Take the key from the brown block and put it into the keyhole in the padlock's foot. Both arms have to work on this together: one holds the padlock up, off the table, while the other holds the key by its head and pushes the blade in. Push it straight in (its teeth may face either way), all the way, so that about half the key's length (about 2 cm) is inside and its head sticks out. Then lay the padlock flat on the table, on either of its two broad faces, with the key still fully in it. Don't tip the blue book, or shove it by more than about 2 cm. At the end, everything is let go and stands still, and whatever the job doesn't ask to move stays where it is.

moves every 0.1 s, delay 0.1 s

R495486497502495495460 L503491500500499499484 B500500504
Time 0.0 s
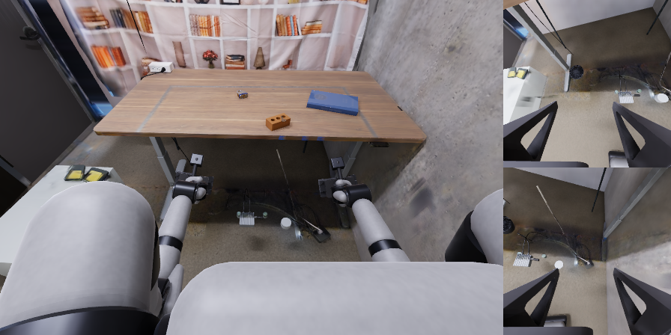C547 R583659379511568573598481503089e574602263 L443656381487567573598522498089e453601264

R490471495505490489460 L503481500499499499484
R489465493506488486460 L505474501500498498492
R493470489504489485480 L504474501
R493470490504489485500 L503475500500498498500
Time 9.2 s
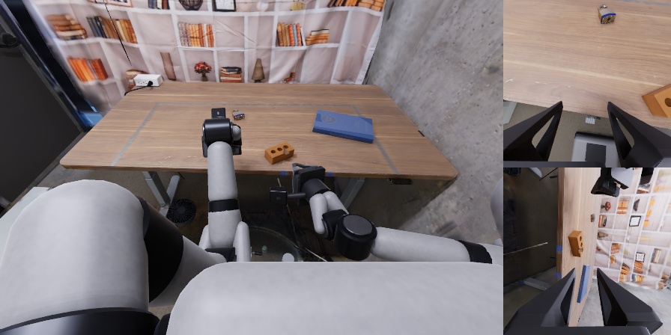C546 R531606353475530592492405529035e611569268 L476616386492575566599500512073e487600281

B519498500
B519498500
B520498500
B520498500
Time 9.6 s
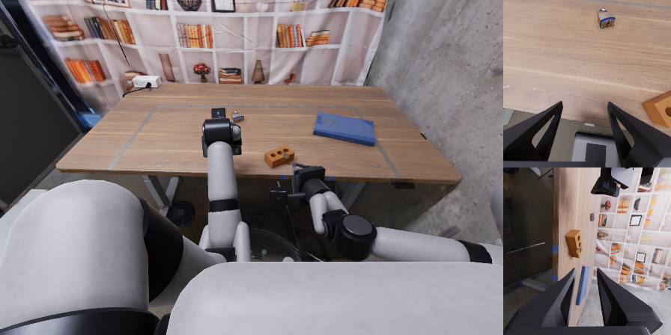C546 R531607352475530592492405529035e610570266 L476617385492575566599500511073e486601280

B520498500
B520498500
B520498500
B520498500
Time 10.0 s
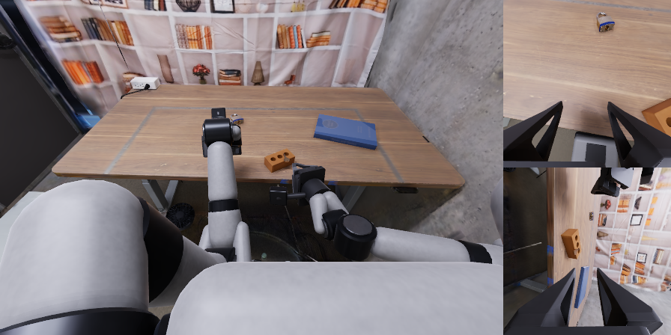C547 R530607350475530592493405529035e609570265 L475617384492575566599500511073e485602279

B520498500
B520498500
B519498500
B519498500
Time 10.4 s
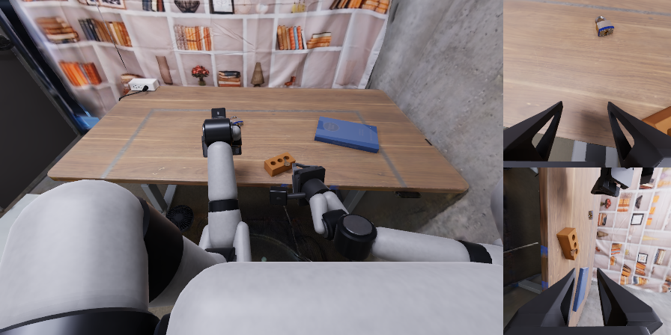C546 R531606354476530592493405529035e610569268 L476616388493575566599500511073e486600283

B519498500
B520498500
B520498500
B520498500
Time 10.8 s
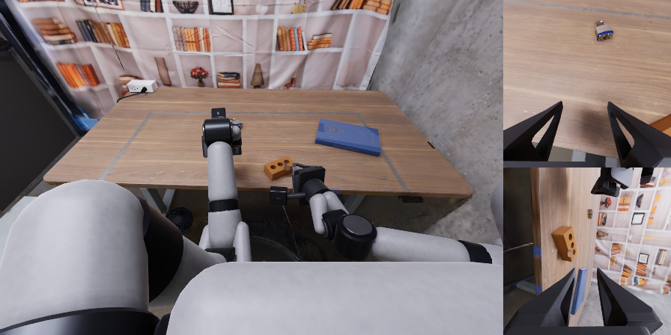C546 R532612353475530592492405529035e611575268 L476622387492575566599500511073e487606282

B520497500
B520497500
B520498500
B520498500
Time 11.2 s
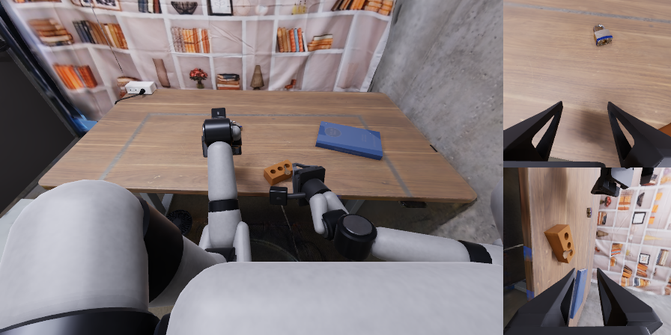C546 R529608355475530592492405529035e609571270 L474618388492575566599500512073e485602284

B520498500
B519498500
B519498500
B519498500
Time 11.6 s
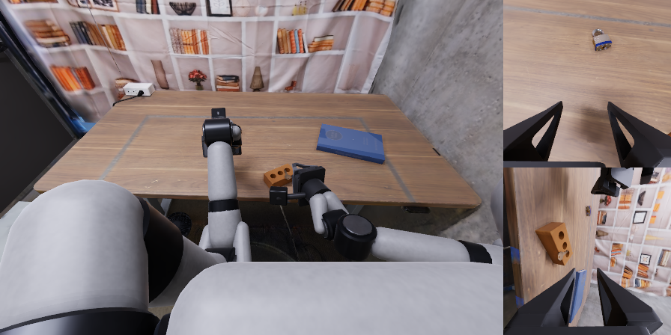C546 R530606352475530592492405529035e609569267 L474616386492575566599500512073e485600281

B520498500
B515498500
B510498500
B505499500
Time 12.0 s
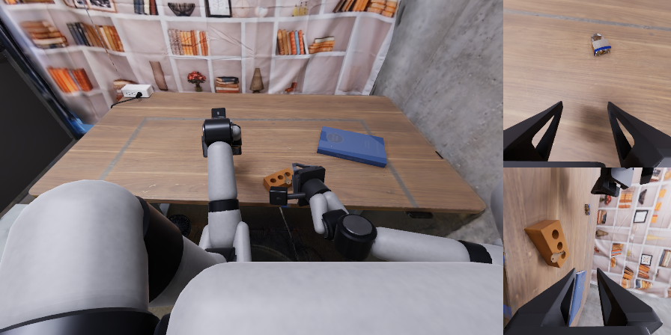C546 R531606351475530592492405529035e610569265 L476615385492575566599500511073e486600279

hold
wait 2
R501514496502499501500
R502526493504498501500
R502533490502499501500
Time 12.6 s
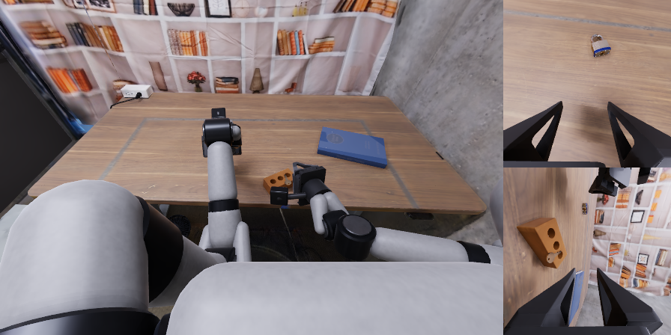C546 R531607350476526593493403525035e609570263 L476616384493575566599500510073e485600279

R499528491501499501500
R498518497502499502500
R499516498502499501500
R499514497e495517487
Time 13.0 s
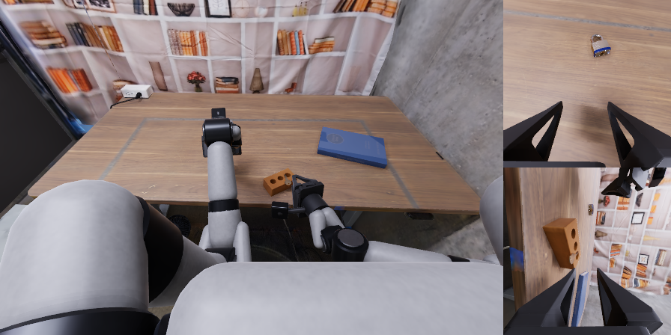C546 R532618348474522594493403521035e607576260 L476616384493575566599500510073e485600279

R499512497501500501500e495517485
R497510498
R495509500
R497506504
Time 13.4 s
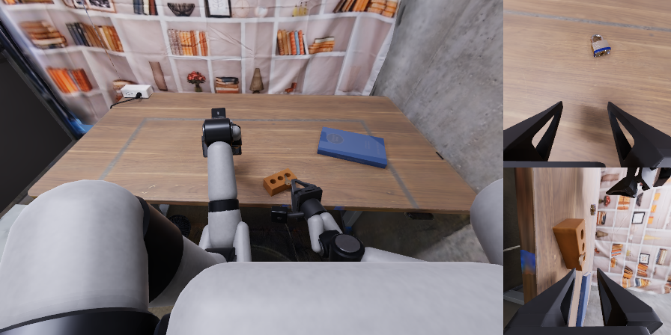C546 R532621348474522594494402521035e605580257 L476616384493575566599500510073e485600279

R498505505e495511493
R498504504e495512491
R498505499
R495504496
